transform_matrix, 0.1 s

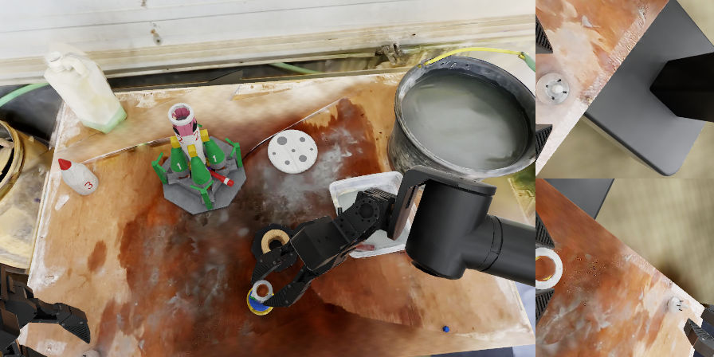R 250 -8 118, -32 63 -71, 88 48 3, 35. L 178 347 67, -38 -31 -87, -64 77 0, 62. Camera 155 -5 761, 44 -3 -90, -7 -100 0
right matrix: -0.352 0.879 -0.321 0.250 0.612 0.475 0.632 -0.008 0.708 0.026 -0.705 0.118; gripper: 0.035
left matrix: -0.671 -0.636 -0.381 0.178 -0.553 0.772 -0.315 0.347 0.494 -0.001 -0.869 0.067; gripper: 0.062

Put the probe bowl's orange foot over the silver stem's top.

right matrix: -0.353 0.878 -0.322 0.246 0.611 0.477 0.631 -0.003 0.708 0.026 -0.706 0.116; gripper: 0.000
left matrix: -0.671 -0.637 -0.381 0.178 -0.554 0.771 -0.314 0.347 0.494 0.000 -0.870 0.067
